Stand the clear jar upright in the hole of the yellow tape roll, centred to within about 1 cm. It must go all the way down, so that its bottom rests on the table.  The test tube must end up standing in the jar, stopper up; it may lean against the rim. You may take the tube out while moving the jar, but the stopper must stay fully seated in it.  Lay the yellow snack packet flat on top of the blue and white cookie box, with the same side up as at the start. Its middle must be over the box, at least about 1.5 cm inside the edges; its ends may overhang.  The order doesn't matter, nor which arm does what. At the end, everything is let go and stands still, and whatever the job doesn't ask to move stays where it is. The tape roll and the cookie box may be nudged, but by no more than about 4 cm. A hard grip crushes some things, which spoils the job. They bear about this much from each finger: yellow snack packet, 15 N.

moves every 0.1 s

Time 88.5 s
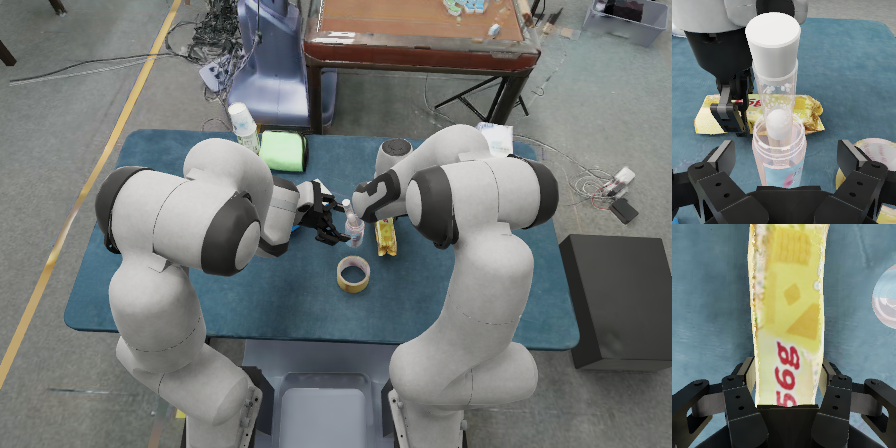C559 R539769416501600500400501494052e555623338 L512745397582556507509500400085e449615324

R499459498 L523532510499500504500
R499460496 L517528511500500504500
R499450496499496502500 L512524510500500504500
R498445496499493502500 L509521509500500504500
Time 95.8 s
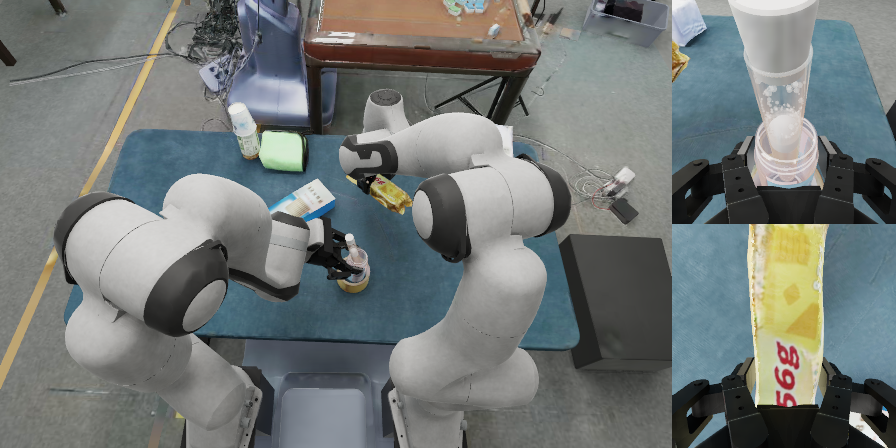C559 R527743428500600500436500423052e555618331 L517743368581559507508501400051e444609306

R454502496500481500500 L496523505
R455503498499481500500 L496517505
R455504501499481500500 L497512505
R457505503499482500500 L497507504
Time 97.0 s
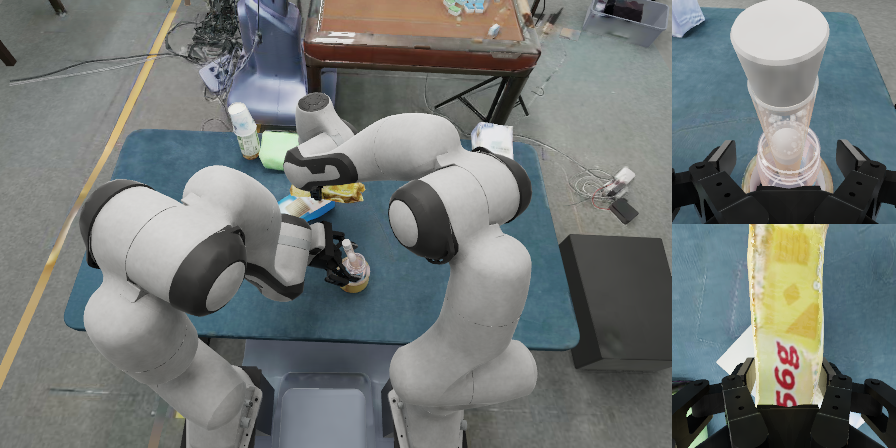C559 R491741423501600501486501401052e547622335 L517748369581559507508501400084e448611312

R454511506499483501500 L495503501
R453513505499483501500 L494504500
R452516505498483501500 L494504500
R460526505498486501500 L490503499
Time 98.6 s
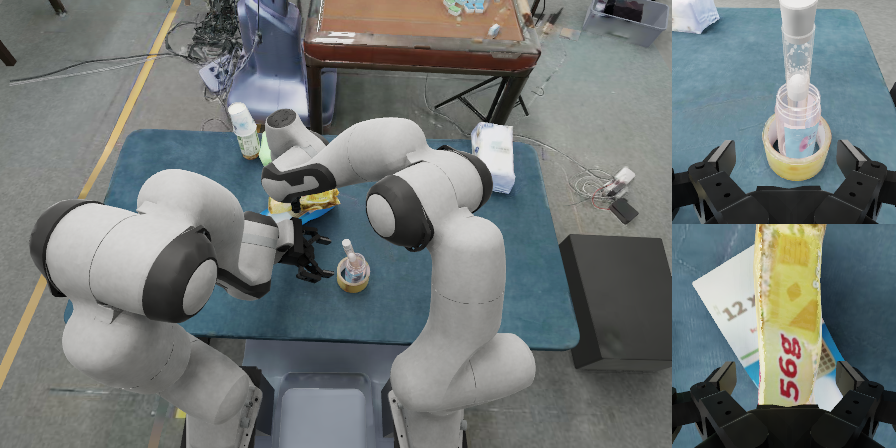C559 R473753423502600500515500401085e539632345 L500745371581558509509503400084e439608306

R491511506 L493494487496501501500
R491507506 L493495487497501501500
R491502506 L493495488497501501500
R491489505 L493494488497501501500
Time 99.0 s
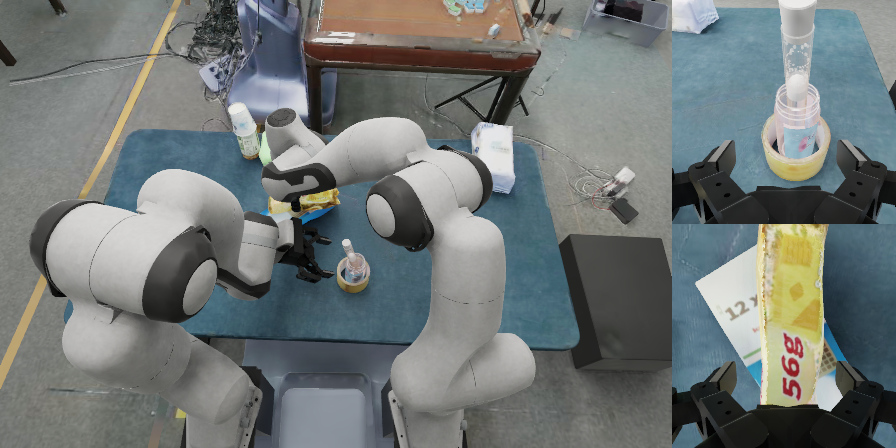C559 R472753423502600501515501401085e539632345 L500745370581558509509503400084e439608306

R492480504 L493494488497501501500
R493478502 L493494488497501501500
R493475499 L493494488497501501500
R494477498498501502500 L493494488497501501500
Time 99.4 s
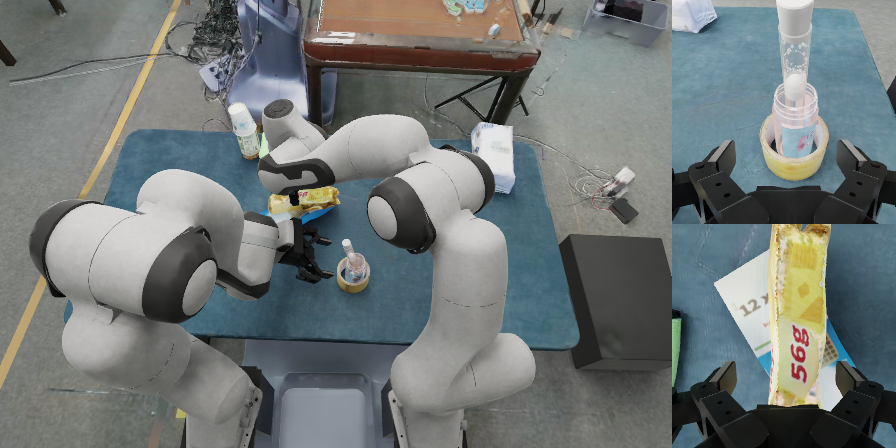C559 R472746425502600502515501401085e539630343 L499745370581559508508502400084e439608305

R495481497498501503500 L493494489
R495485497497501503500 L494495493
R496489497497501503500 L496496496
R496492497497501502500 L497498498
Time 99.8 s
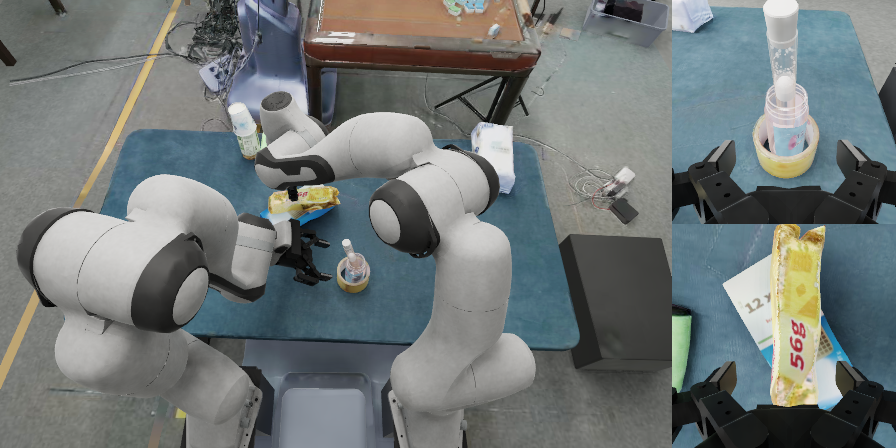C559 R472741425502600502515502401085e540628340 L498743368581558507508501400084e437607302

R496493498497501503500 L497500499
R495493498497501503500 L497501500
R495492498497501503500 L497501500
R495494498497501503500 L497501500
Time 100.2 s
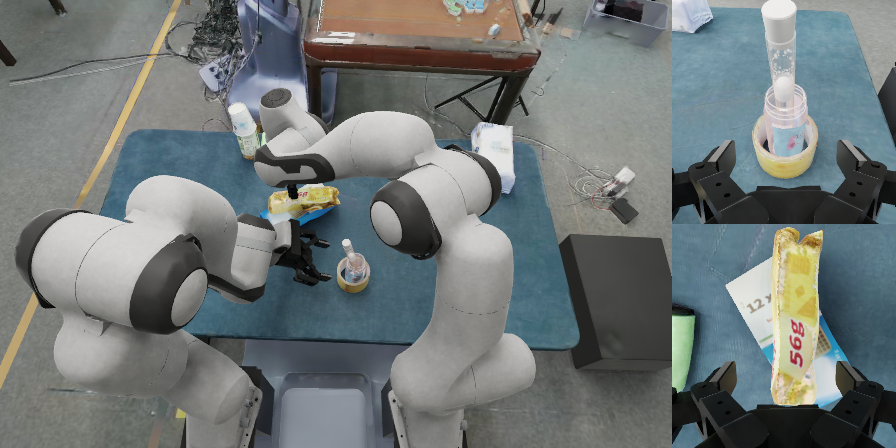C559 R472738425502600503515502401085e540627339 L498743367581558507508501400084e437607302

R495497498497501503500 L497501501
R495499498497501503500 L497501501
R495501498497501503500 L498501501
R495502498496501503500 L498501501
R495502498496501503500 L498501501
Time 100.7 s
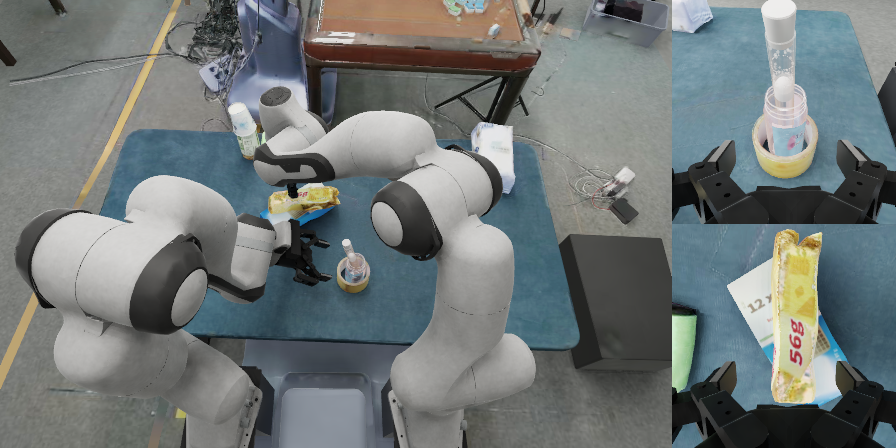C559 R472737425503600503515502401085e540626339 L498743367581558507508501400084e437607302

R495502498497501503500 L498501501
R494501499497501503500 L498501501
R494501498497501503500 L498501501
R494501499497501503500 L498501501
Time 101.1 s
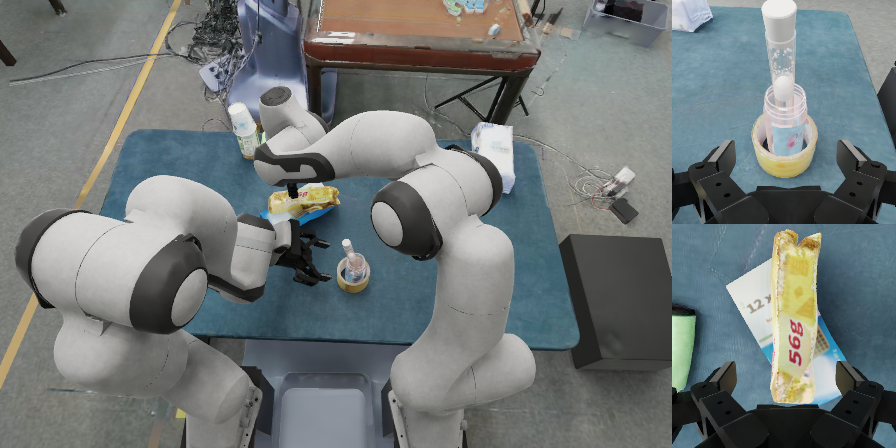C559 R472737425503600502515502401085e540626339 L498743367581559507508500400084e437607302

R494501499497501503500 L498501501
R494501499497501503500
R495502499497501503500
R495502499497501503500
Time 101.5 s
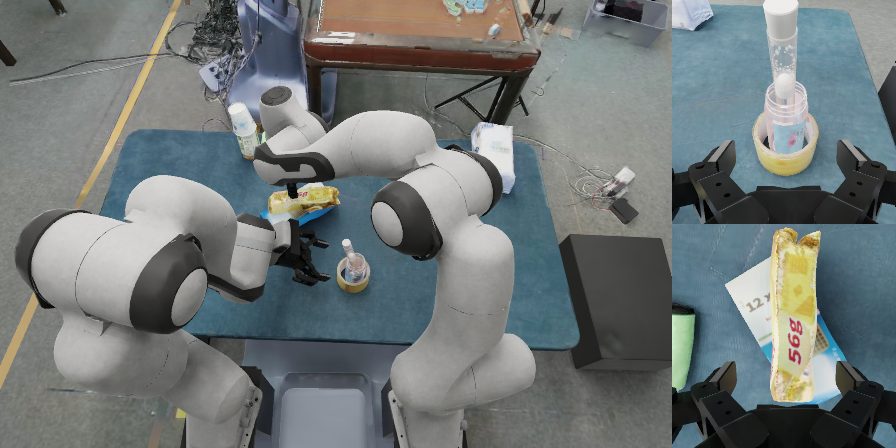C559 R471737424502600502514502401085e540626339 L498743367580559507508500400084e437607302

R496502499497501502500
R496502499498501502500
R495502500498501502500
R495502500498501502500
R495502500498501502500
R495502500498501502500
R495502500498501502500
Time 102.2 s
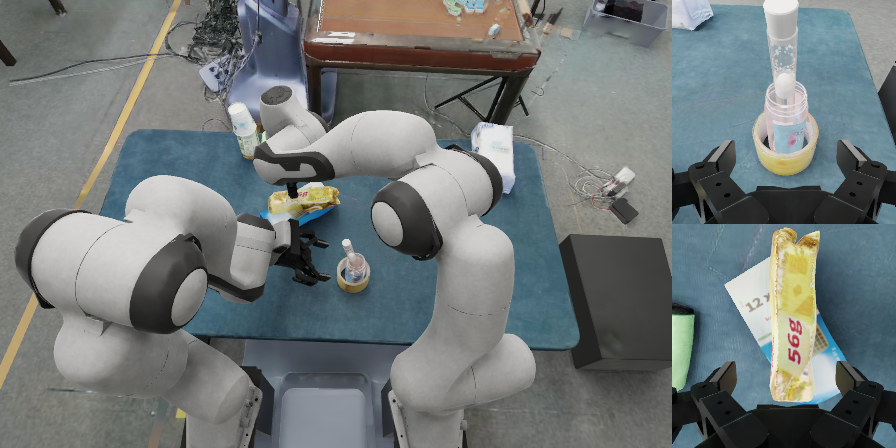C559 R471737424502600501514501401085e540626339 L498743367580559507508500400084e437607302

R495502499498501502500
R496502500
R497503500
R497503501
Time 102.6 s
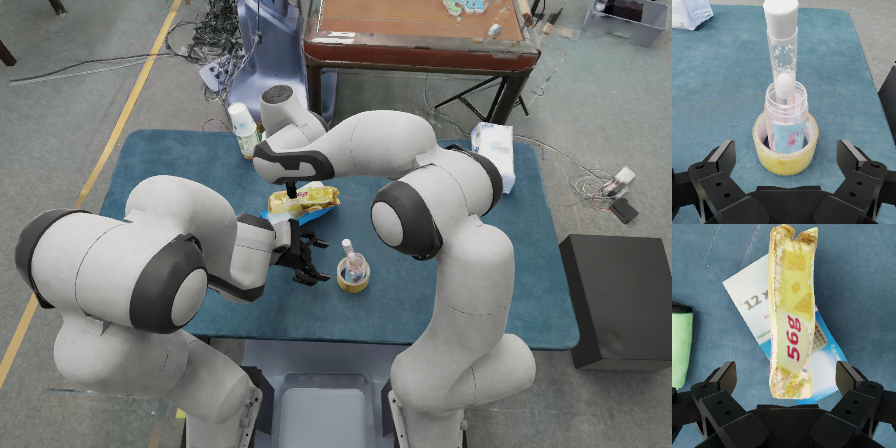C559 R471737424501600501513501401085e540626339 L498743367580559507508500400084e437607302

R498503501
R498503501
R498503501
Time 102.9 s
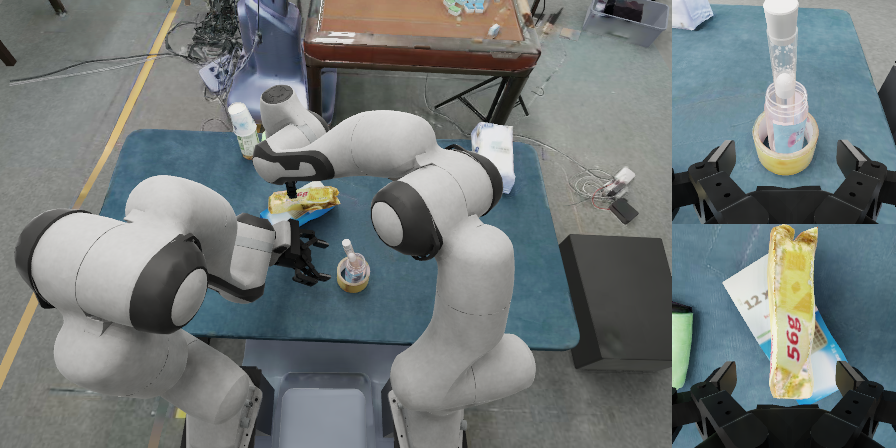C559 R471737424501600501513501401085e540626339 L498743367580559507508500400084e437607302

done
